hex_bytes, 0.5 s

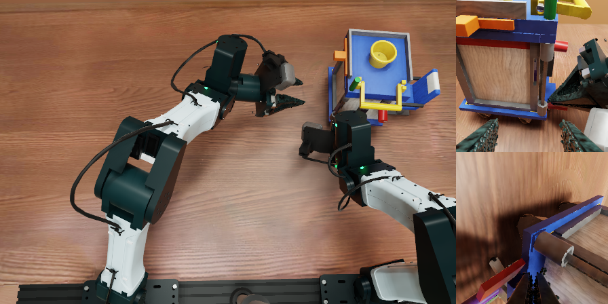R 268 832 353, 16 65 74, -5 -74 67, 0. L 151 742 391, 97 25 4, 4 1 -100, 40. Camera 899, 0 95 33, 100 0 0

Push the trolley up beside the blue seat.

83674387083F80C7F8FFF8008008008008008008DA
